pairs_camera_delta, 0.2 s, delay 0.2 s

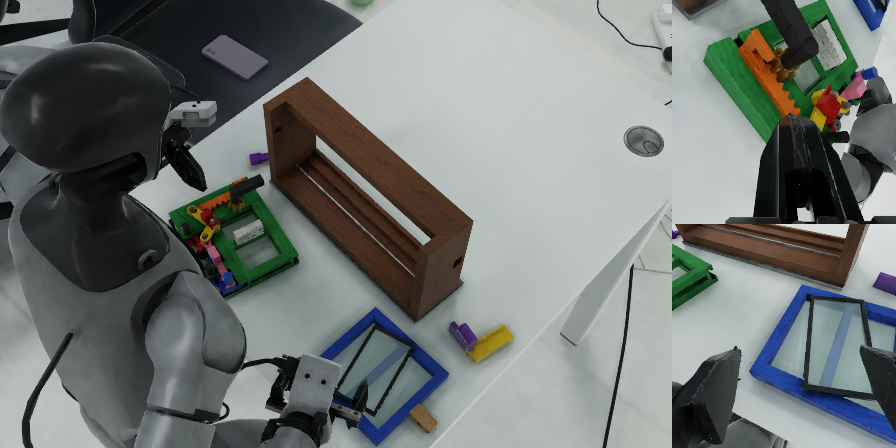R -6 190 1055, 31 -45 84, 94 30 -18, 79. L -199 -58 1228, 58 78 24, -15 39 -91, 0. Camera 1054, 0 -55 -84

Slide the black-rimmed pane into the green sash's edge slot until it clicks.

R: position x=+10 y=+33 z=-4 rotation rx=-2.7 ry=+3.0 rz=+5.0 grip=+1 | L: position x=+0 y=+0 z=+0 rotation rx=+0.0 ry=+0.0 rz=+0.0
